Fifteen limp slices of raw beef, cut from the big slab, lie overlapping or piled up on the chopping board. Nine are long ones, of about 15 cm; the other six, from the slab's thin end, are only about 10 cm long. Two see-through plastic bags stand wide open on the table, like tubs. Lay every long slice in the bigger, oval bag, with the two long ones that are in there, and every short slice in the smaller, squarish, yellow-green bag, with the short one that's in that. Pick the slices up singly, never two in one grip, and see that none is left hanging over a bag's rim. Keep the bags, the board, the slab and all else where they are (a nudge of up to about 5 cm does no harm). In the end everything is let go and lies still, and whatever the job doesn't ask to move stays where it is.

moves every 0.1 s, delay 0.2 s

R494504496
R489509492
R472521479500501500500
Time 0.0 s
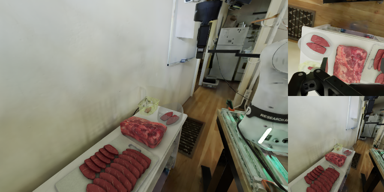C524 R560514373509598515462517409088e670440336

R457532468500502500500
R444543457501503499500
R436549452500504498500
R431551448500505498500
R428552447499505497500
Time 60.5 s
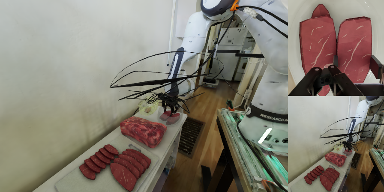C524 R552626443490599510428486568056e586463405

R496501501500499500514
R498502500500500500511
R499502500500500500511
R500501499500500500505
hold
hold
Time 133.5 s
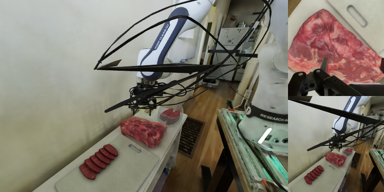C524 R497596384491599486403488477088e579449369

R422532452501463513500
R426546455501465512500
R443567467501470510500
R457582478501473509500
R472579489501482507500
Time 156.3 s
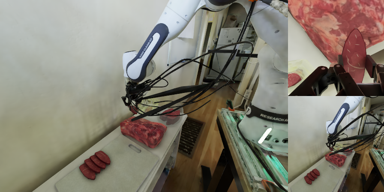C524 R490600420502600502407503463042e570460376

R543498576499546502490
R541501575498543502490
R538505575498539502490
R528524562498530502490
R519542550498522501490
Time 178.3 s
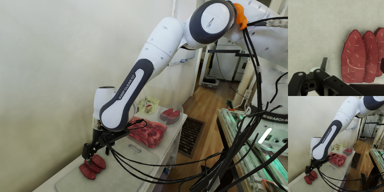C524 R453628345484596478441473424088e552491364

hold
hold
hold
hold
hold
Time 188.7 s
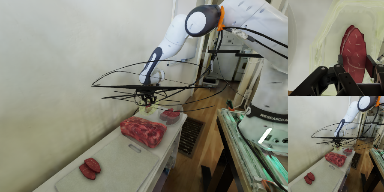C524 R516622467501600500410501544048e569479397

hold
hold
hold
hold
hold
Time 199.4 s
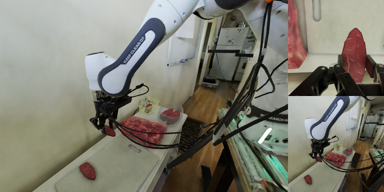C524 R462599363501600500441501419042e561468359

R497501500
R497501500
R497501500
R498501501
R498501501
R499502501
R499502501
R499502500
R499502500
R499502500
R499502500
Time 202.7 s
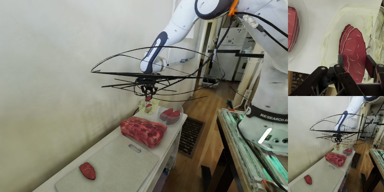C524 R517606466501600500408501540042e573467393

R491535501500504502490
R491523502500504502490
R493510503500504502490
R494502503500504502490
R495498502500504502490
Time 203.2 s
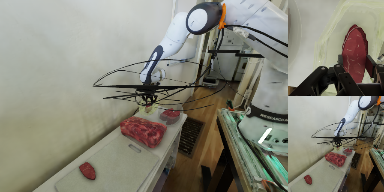C524 R517621466502600500409502540042e569477397

R495498501500504502490
R496499501500504502490
R498499500500503501490
R499500500500502501514
R500500500500501500511
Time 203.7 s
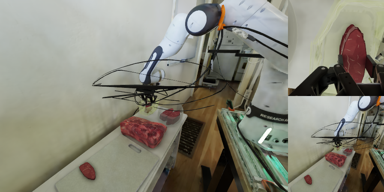C524 R516621467501600500409501542042e569478397

R500500500500500500511
R500500500500500500505
hold
hold
hold
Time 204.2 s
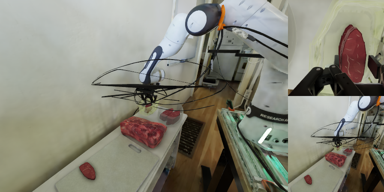C524 R515621467500600500410500544053e569476397

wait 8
R500491500
R500482500
R498458495
R497437490
R489431466499497499535
R484433443499493498535
R477453419499488497533
R475472406499483496525
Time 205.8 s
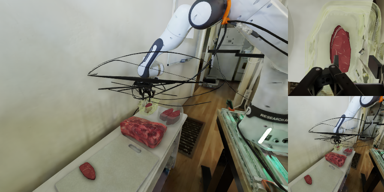C524 R508605464497600501409497541063e570470392

R474487401499480496516
R473494403500478496508
R472495408501476497500
R470494413502474498500
R469492415502473499500
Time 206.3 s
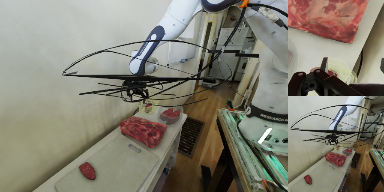C524 R491600428499600499401499517088e569461378

R468492417502472499500
R466492418501470499500
R463492419501469499500
R461494421501468499500
R460497422502468498500
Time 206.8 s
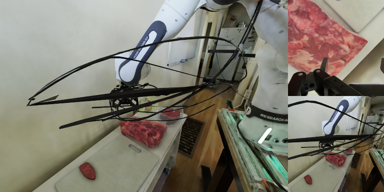C524 R476599393499600499401498483088e566462367

R458501423502469498500
R457503423502469497500
R455508423502470497500
R453511424503471498500
R455527430503473498500
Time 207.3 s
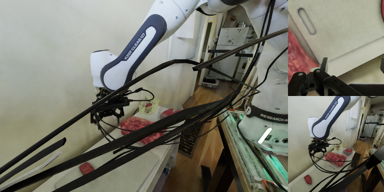C524 R460597359499600498414498449088e561469357

R458542436503475498500
R468563458503478498500
R476579477503480499500
R485576495503485499500
R489567504503490499500
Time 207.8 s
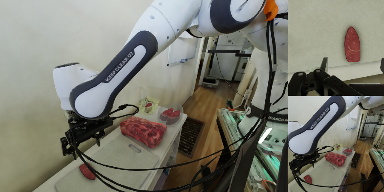C524 R449608335500600498430498428088e554485349

R489546506502493500500
R489528505502495501500
R491513504502496501500
R493504503502496501500
R496500503502496500500
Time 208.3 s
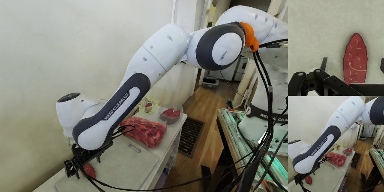C524 R447630334501600498436499423088e550505348

R498499503502496500500
R500499503502496500500
R501500503502496499500
R501501503502497499500
R502500502
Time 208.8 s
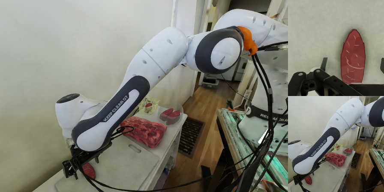C524 R445630334500600499437499422088e550507348

hold
hold
hold
hold
hold
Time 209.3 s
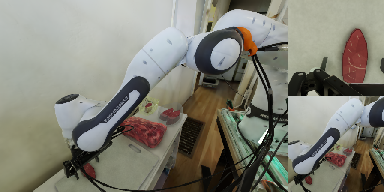C524 R445630335500600500439500421088e550507348

R500500500500500500491
R500501499500500500491
R500501499500500500460
R500501499500500500460
R499501499500500500460
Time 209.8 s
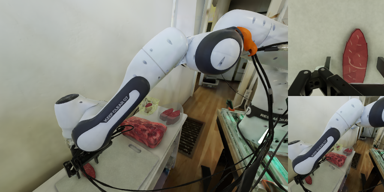C524 R446630335501600500439500421078e550508348

R499501499500500500460
R499501500500500500469
R500501500500500500478
R500501500500500500486
R500501500500500500486
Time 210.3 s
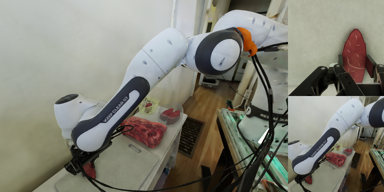C524 R445630335501600500439501421042e550507347

R500501500500500500486
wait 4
R500495501
R501488501
R501469503
R502451504
R507429510
R515414517
R528419533
R540430545
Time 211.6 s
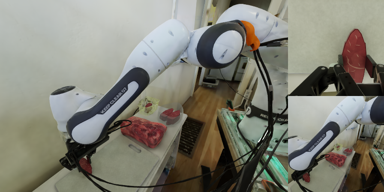C524 R442617335498600500439499421042e551499349

R546453550500501497490
R549472548
R542485535
R534491523
R524492510
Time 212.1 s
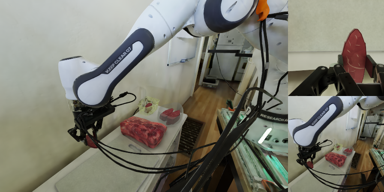C524 R450601352501600501438501421042e555481354

R517491503
R513489500
R510489500
R509489500
R510491500
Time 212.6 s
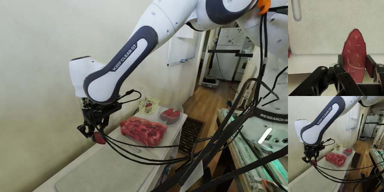C524 R453601355501600501438501421042e557476356

R512496501
R511502501
R508505501
R504506501
R500504500
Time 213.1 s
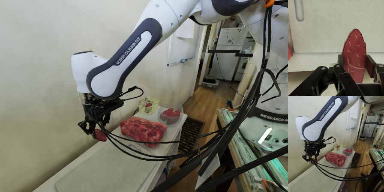C524 R456598355500600501439501421042e558472357

R497502500
R496500499
R496500499
R496500500
R496500500
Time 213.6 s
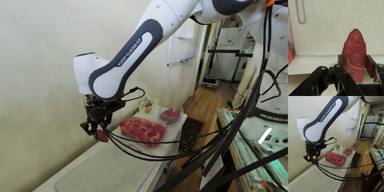C524 R457599355500600500438500421042e559472357

R496500500
R497501500
R498502500
R499502500
R499503500
R499503500
R499502500
R500502500
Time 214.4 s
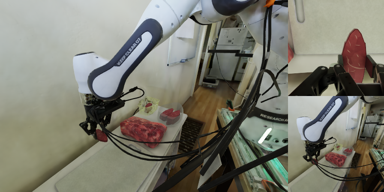C524 R456598355500600500438500421042e558472357

hold
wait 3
R505499507500501500490
R509499514500503500490
R520499534500508500490
R531499551500513500490
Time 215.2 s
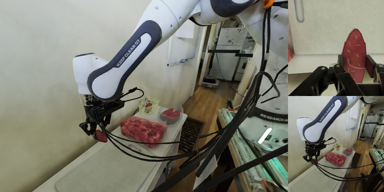C524 R456599356500600500438500422042e558472358

R542497568500519500490
R549494576500524501490
R554491578500529501490
R556490576501532501490
R557490573501534501490
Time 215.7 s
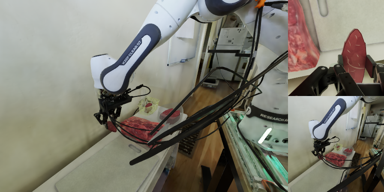C524 R466601382502600499422501437042e561469365

R556491571501535502490
R555491571501536502490
R554492571501536502490
R552492571501537502490
R551492571501536502490
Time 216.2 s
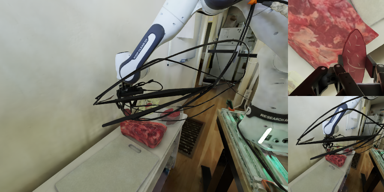C524 R484601414502600499403502474042e567463375

R550493571501535501490
R549493572502535501490
R548494572502533501490
R547495571501531501490
R541505564501527501490
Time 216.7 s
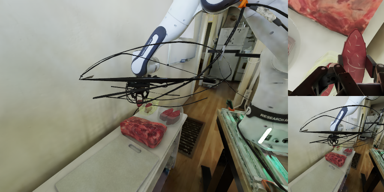C524 R502600445501600500401501517042e572462385

R535514559500523500490
R522533541500516500490
R511549526500511500490
R502551512501506500490
R495547505502504500490
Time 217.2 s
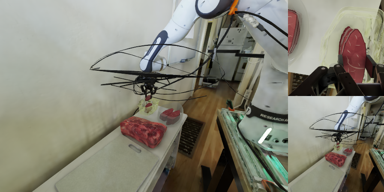C524 R517605466501600499409501541042e574466393

R492535502502503501490
R492524503502503501490
R493512504502503501490
R495505504502503502490
R495501503501503502490
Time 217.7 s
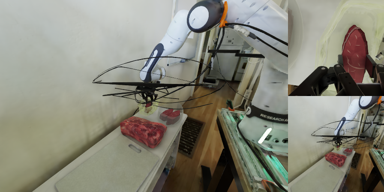C524 R517619466502600499409502541042e570475397

R497500502501503502490
R497500502501503501490
R498501501501503501490
R498501501501502501514
R499501500501501501511
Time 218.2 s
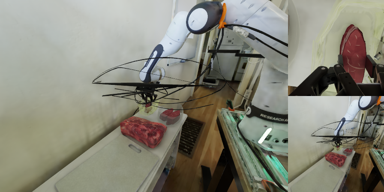C524 R516619467501600499409501542042e570476398

R500501500501501500511
R502500500501500500505
R502500500
R502500499
R503500499
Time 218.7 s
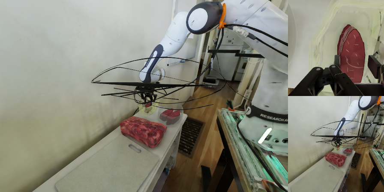C524 R515619467500600500410500544053e570476398

R503500499
R503500499
R502499499
hold
hold
R500498499
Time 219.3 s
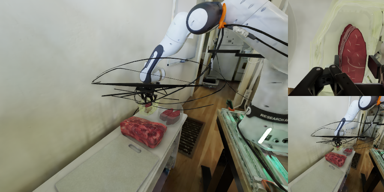C524 R516619467500600500410500543053e570476398

R500498499
R500498499
R500498499
R500498499
R500498499
R500498499
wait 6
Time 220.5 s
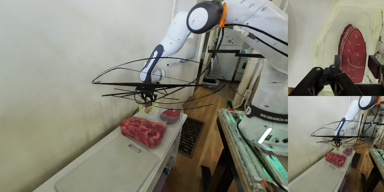C524 R516619467500600500410500543053e571474397

R500493500
R500485500
R500465500
R501447499
R503432498499501499535
R504423496498501498535
R506427495498501498533
R506434495499501498525
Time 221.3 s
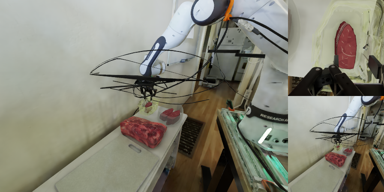C524 R514602468499600501410499543063e575466394

R507453495499501499516
R506469495499501498508
R506486496
R505496498
R503500499
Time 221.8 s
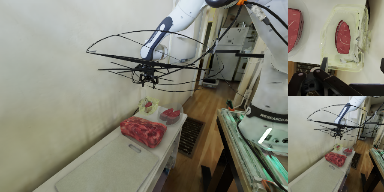C524 R514583468499600500410499543088e581455390

R502501500
hold
hold
hold
R499500502
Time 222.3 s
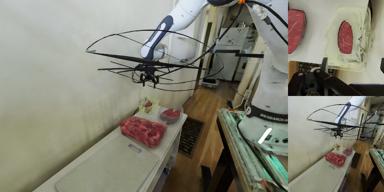C524 R516582467500600500410500543088e581455389

R498500502
R498500503
R498500502
R498501502
R498502502
R499502502
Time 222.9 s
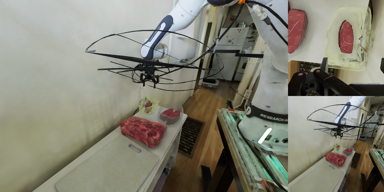C524 R516582467501600500410501543088e581455389

R499502501
R499502501
hold
hold
hold
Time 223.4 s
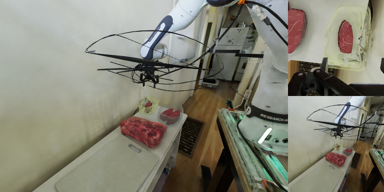C524 R515582467501600500410501543088e581455389

hold
hold
hold
hold
hold
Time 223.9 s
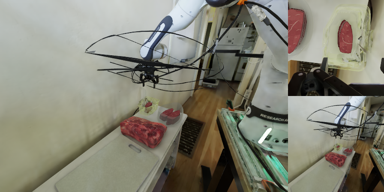C524 R515583467501600500410501543088e580455389

hold
hold
hold
hold
hold
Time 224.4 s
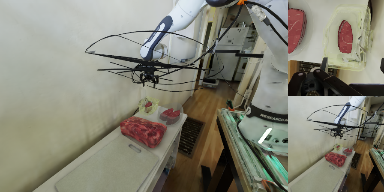C524 R515583467501600500410501543088e580455389

hold
hold
hold
hold
hold
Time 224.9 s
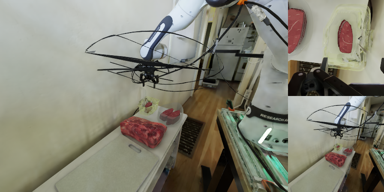C524 R515583467501600500410501543088e580455389

done
